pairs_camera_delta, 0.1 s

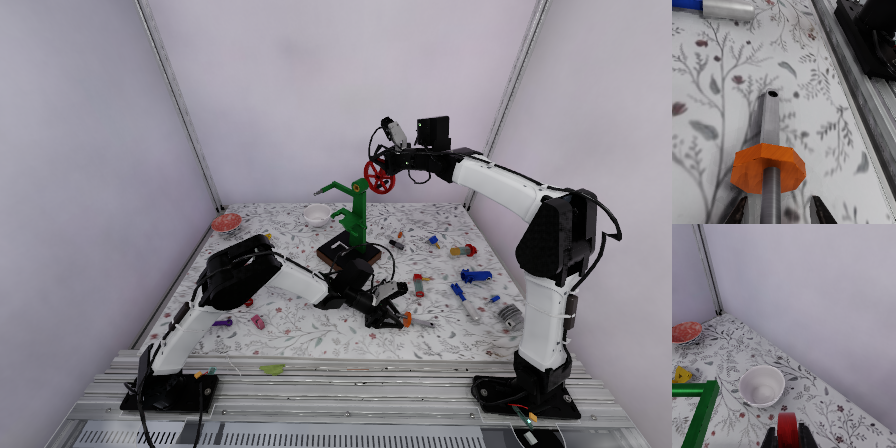R 122 -198 731, -66 -21 72, 72 -45 53, 12. L 174 270 677, 87 49 10, -12 39 -91, 33. Camera 666, -2 -77 -64

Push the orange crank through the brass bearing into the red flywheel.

R: grip=-12 | L: position x=+7 y=-11 z=-2 rotation rx=+1.1 ry=+0.1 rz=-1.7 grip=-1
